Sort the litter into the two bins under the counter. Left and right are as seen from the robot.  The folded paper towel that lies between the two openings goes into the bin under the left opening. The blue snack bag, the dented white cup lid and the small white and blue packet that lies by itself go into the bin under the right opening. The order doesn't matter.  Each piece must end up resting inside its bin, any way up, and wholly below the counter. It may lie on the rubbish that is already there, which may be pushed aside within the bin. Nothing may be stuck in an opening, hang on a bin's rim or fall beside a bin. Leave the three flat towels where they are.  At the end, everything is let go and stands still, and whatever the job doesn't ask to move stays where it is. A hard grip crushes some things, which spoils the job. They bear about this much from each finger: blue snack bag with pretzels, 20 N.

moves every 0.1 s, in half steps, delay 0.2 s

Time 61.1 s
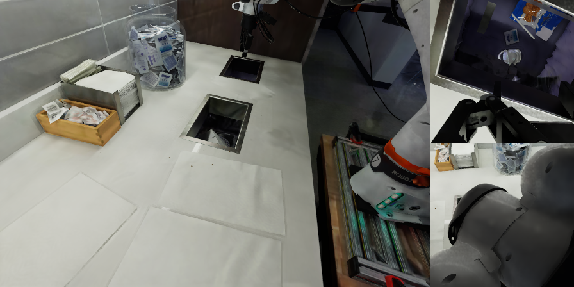C543 R539589512496600500509500400068e589501404

R522496489499502489500
R520496489499502489500
R519494491498502491500
R517494490500504492500
R515494492500504494500
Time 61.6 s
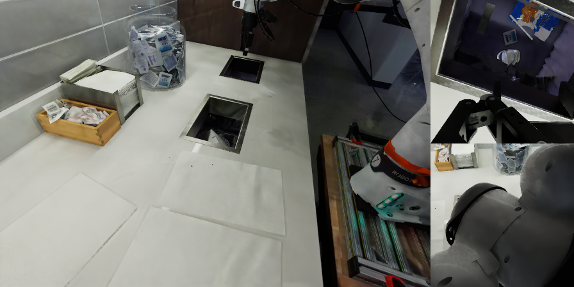C543 R540588512497600499509500400068e589500403

R510494493500504494500
R504494493
R501496496
hold
hold
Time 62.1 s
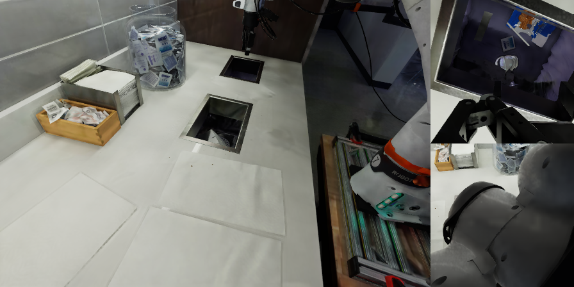C543 R542587511501600499508499400068e589499403

hold
hold
hold
hold
hold
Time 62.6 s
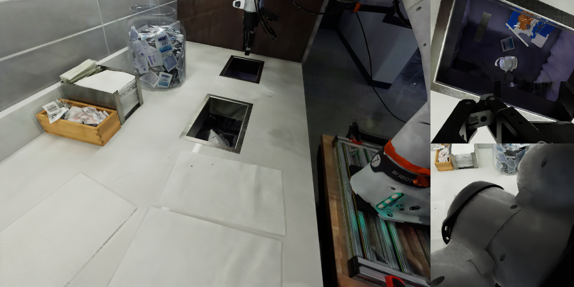C543 R542587510501600499508499400068e588499402

hold
hold
hold
hold
hold
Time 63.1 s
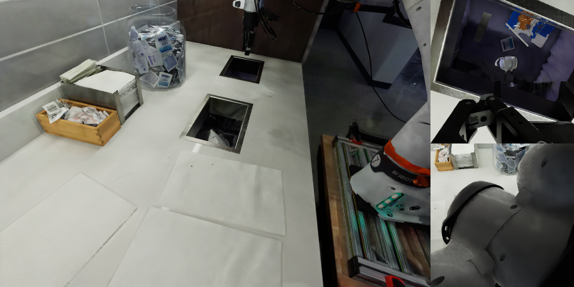C543 R542587510501600499508499400068e588499402

hold
hold
hold
hold
hold
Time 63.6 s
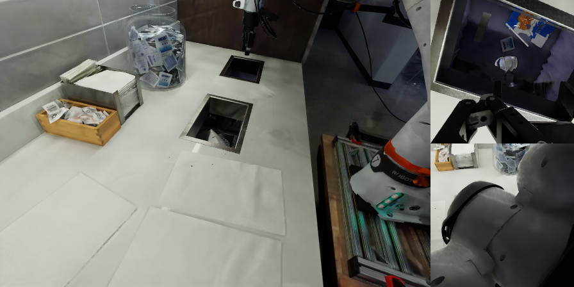C543 R542587510501600499508499400068e588499402

done
